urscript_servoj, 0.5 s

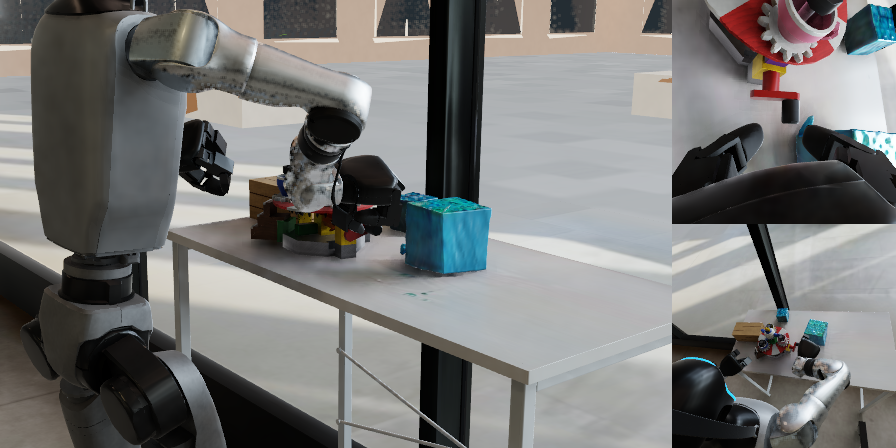R joints -66 -43 99 -2 67 34 -91, 340 -105 72, 50 41 -76, 86 -19 46, 33, tips -26 59 125, -26 98 118, -53 38 50. L joints -53 69 -118 -13 39 49 73, 264 144 92, 65 -20 -73, 11 -93 36, 0, tips 18 81 117, 19 85 120, 50 39 48. Camera -589 -1060 372, 65 72 -22, 74 -67 1
servoj([-1.1437, -0.7463, 1.7334, -0.0412, 1.1727, 0.5945, -1.5966]) # right
rq_move(167) # right
set_thumb([-0.026, 0.059, 0.125]) # right
set_index([-0.026, 0.098, 0.118]) # right
set_middle([-0.053, 0.038, 0.050]) # right
servoj([-0.9290, 1.1966, -2.0645, -0.2200, 0.6735, 0.8534, 1.2726]) # left
rq_move(255) # left
set_thumb([0.018, 0.081, 0.117]) # left
set_index([0.019, 0.085, 0.120]) # left
set_middle([0.050, 0.039, 0.048]) # left

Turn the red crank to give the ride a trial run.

servoj([-1.0570, -0.7108, 1.5823, -0.0118, 1.0792, 0.7077, -1.5959]) # right
rq_move(176) # right
set_thumb([-0.026, 0.058, 0.125]) # right
set_index([-0.026, 0.099, 0.118]) # right
servoj([-0.8801, 1.2127, -2.0052, -0.2218, 0.7188, 0.8301, 1.2442]) # left
set_thumb([0.018, 0.082, 0.117]) # left
